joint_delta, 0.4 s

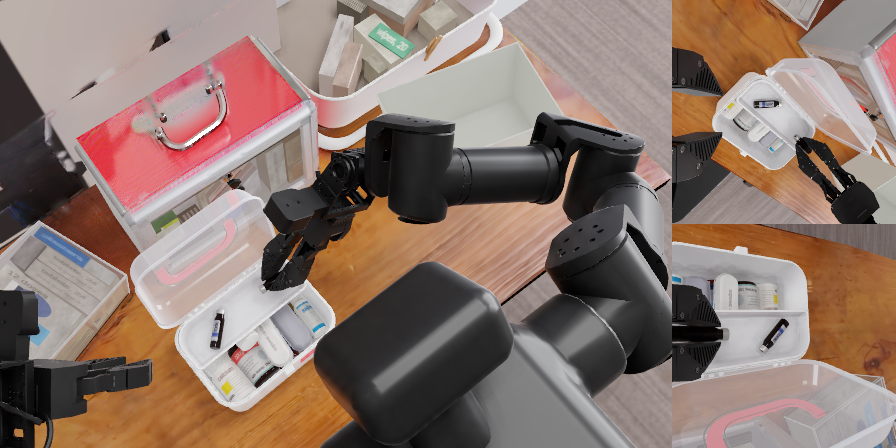R joints -31 -47 43 -132 -14 63 56, 363 -37 155, 2 58 -82, 100 -4 0, 16. L joints 12 108 19 -124 109 58 -21, 328 203 294, 3 -54 -84, -69 -62 37, 37. Camera -32 158 1305, 32 -25 -91, -62 -79 0

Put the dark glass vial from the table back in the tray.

R494540546555527474479485 L500500500500500500500502
